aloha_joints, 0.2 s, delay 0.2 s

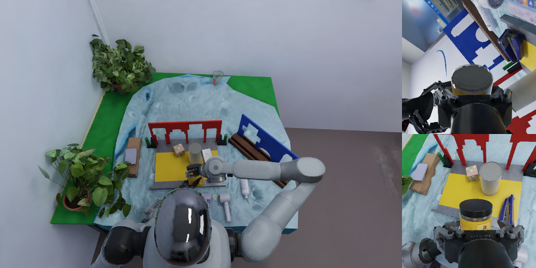R joints 28 49 -69 127 154 -17 65, 382 -12 244, 32 28 -90, 33 -93 -17, 101. L joints 92 -62 -5 -110 115 5 -25, 378 -21 204, 68 -72 16, 53 33 -78, 84. Camera -132 -40 1397, 55 1 -84, 2 -100 1
[1.607, -1.081, -0.091, -1.921, 2.001, 0.085, -0.434, 0.82, 0.494, 0.856, -1.197, 2.225, 2.680, -0.302, 1.138, 0.99]

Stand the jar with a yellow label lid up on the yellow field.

[1.607, -1.081, -0.091, -1.921, 2.001, 0.085, -0.434, 0.42, 0.424, 0.887, -1.204, 2.186, 2.611, -0.297, 1.126, 1.00]
